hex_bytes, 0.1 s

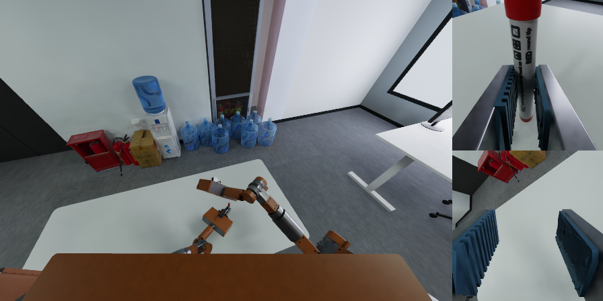R -110 622 377, -65 59 48, 71 70 10, 40. L 9 941 405, 54 37 75, 81 -1 -58, 11. Base. Camera 1025, 0 70 71, 100 0 0

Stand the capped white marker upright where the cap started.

8008008008008008008B47E37FE80D800800800FFF800800800
